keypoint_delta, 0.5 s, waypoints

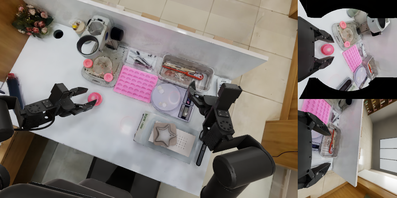R 235 596 166, 13 60 79, 99 1 -16, 108. L -267 699 132, 49 76 42, 65 0 -76, 63. Camera 780, 0 99 17, 100 0 0

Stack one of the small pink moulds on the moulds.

L569520567493484561452485527
